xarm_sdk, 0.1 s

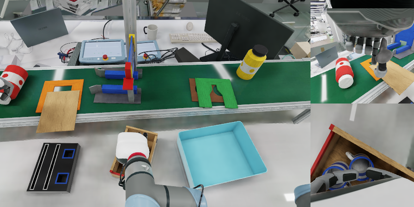R 430 79 102, 0 23 -97, 97 24 5, 11, tips -25 106 202, -23 134 206, -33 93 138, -54 91 136, -77 93 132. L 527 477 321, 1 0 -100, 88 -47 1, 21, tips 4 110 195, 7 148 198, 21 107 130, 41 110 127, 63 116 119. Camera 182 11 825, 56 -6 -83, -4 -100 5
right.set_servo_cartesian([429.6, 79.2, 102.2, 176.9, -12.8, 104.5])
right.set_gripper_position(91)
right.move_thumb(-25.4, 105.9, 201.9)
right.move_index(-23.1, 134.1, 206.1)
right.move_middle(-33.3, 93.0, 137.8)
right.move_ring(-54.1, 90.8, 136.2)
right.move_little(-76.9, 93.2, 131.8)
left.set_servo_cartesian([527.5, 477.4, 321.4, 179.7, -0.4, 61.9])
left.set_gripper_position(166)
left.move_thumb(4.4, 109.7, 195.2)
left.move_index(7.2, 148.3, 197.6)
left.move_middle(20.7, 106.6, 130.3)
left.move_ring(41.3, 109.5, 126.6)
left.move_little(62.7, 115.6, 119.0)

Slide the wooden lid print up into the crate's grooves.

right.set_servo_cartesian([411.4, 114.9, 115.9, 179.8, -30.0, 91.7])
right.set_gripper_position(127)
right.move_thumb(-25.4, 106.1, 201.8)
right.move_index(-22.9, 133.3, 205.6)
right.move_middle(-33.3, 93.0, 137.9)
right.move_ring(-54.1, 90.8, 136.3)
left.set_gripper_position(222)
left.move_thumb(4.3, 110.6, 194.7)
left.move_index(7.3, 147.5, 197.2)
left.move_middle(20.7, 106.6, 130.2)
left.move_little(62.6, 115.6, 118.9)
